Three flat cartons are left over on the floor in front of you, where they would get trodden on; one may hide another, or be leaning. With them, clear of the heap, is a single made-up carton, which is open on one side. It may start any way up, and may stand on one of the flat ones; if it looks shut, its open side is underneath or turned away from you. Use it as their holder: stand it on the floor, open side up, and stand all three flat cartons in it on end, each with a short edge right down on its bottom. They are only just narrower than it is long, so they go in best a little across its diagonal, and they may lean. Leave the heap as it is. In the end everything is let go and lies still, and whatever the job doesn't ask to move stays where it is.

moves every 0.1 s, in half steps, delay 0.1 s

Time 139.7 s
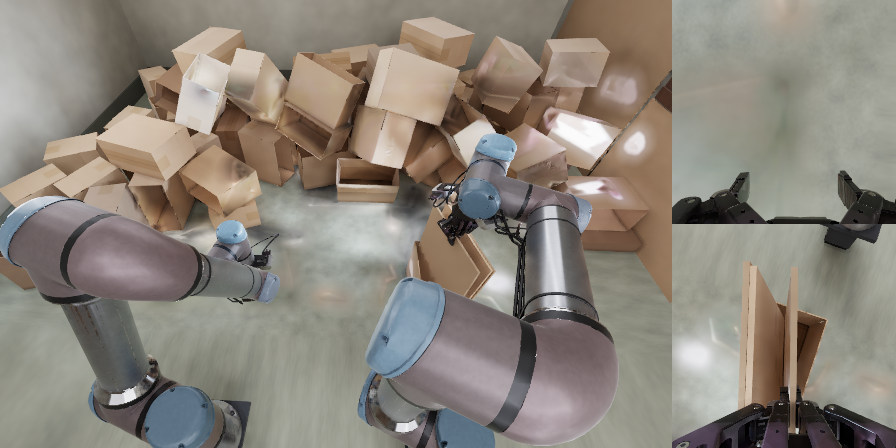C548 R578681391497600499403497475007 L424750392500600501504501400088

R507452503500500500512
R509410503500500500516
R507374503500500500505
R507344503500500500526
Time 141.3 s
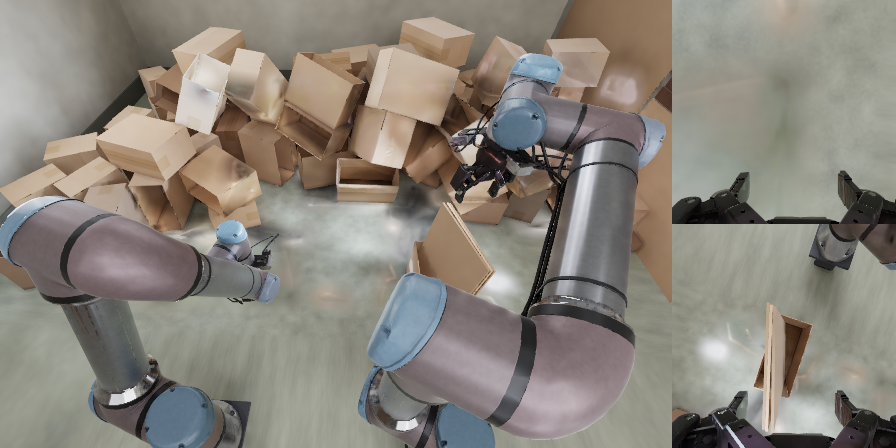C548 R580641392496600499403496475088 L424750392500600501504501400088

hold
hold
hold
hold
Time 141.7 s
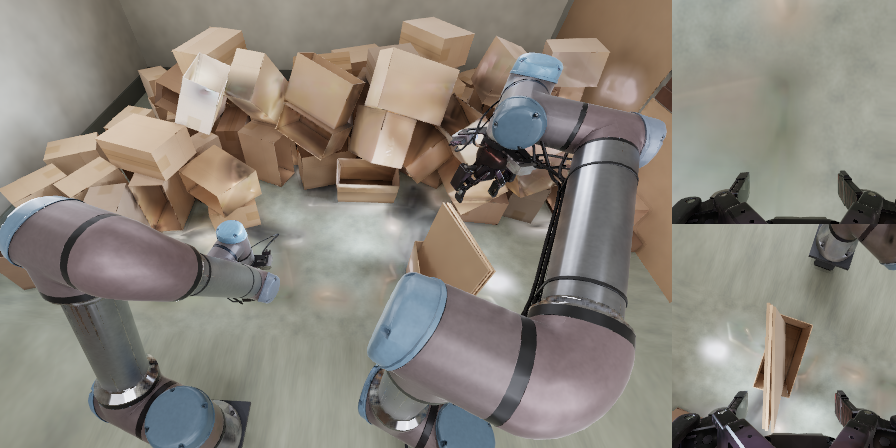C548 R580641392496600499403496475088 L424750392500600501504501400088

hold
hold
hold
hold
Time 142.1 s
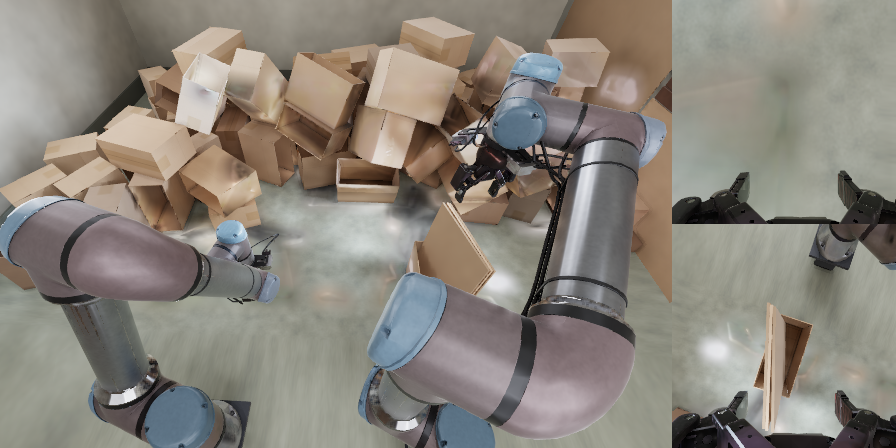C548 R580641392496600499403496475088 L424750392500600501504501400088

hold
hold
hold
hold
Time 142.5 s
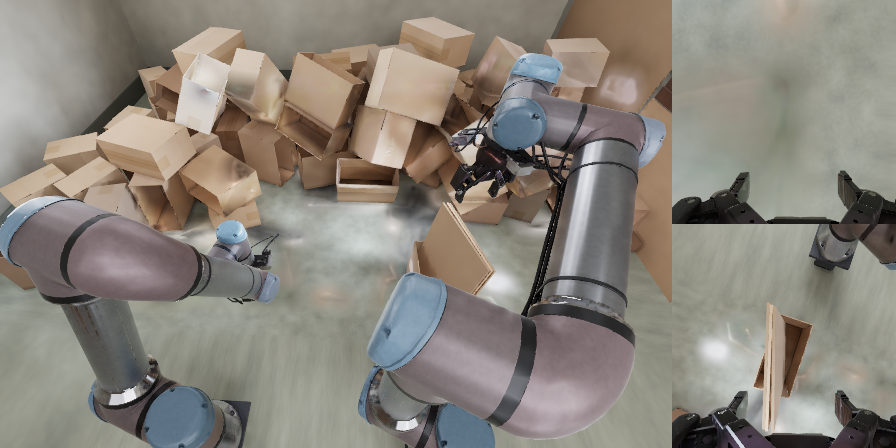C548 R580641392496600499403496475088 L424750392500600501504501400088

done
